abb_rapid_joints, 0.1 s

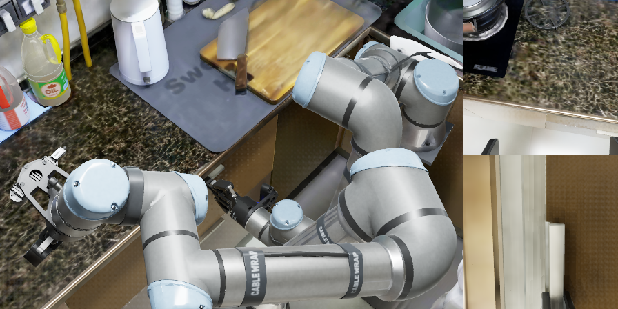R joints -2 -145 -106 -109 7 -90, 412 3 -68, 99 -15 0, 0 0 -100, 13. L joints -45 -52 -110 -85 70 41, 375 483 420, 49 1 -87, 1 -100 -1, 88. Camera -149 730 1337, 32 -49 -81, -83 -55 0
T_ROB_R: MoveAbsJ [-1.9,-145.5,-106.0,-108.6,7.0,-90.3], vmax, fine, tool0;
T_ROB_R: g_MoveTo 12.7;
T_ROB_L: MoveAbsJ [-44.5,-52.5,-110.3,-84.9,69.9,40.6], vmax, fine, tool0;
T_ROB_L: g_MoveTo 87.6;

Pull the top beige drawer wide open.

T_ROB_R: MoveAbsJ [-0.4,-145.9,-106.1,-108.0,8.5,-90.3], vmax, fine, tool0;
T_ROB_R: g_MoveTo 3.1;
